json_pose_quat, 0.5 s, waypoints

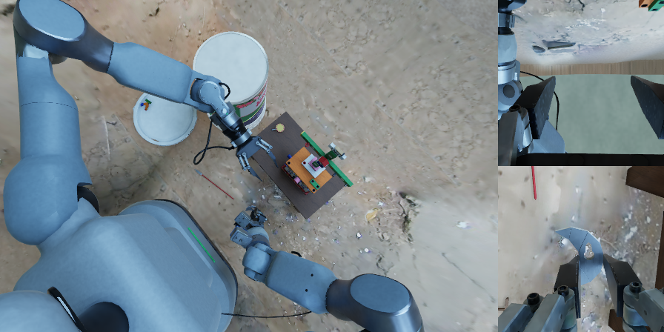R 273 -33 183, 29 37 -88, 91 19 38, 21. L 381 37 410, 1 -92 -38, 100 0 1, 65. Camera 274 3 1205, 9 11 -99, 77 -64 0
{"right": {"position": [0.273, -0.033, 0.183], "rotation": [0.004, 0.589, 0.770, 0.244], "gripper": 0.021}, "left": {"position": [0.381, 0.037, 0.410], "rotation": [0.395, 0.589, 0.588, -0.389], "gripper": 0.065}}

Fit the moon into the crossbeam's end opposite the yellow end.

{"right": {"position": [0.318, -0.021, 0.284], "rotation": [0.005, 0.353, 0.846, 0.399], "gripper": 0.000}, "left": {"position": [0.379, 0.036, 0.410], "rotation": [0.394, 0.590, 0.587, -0.390], "gripper": 0.066}}
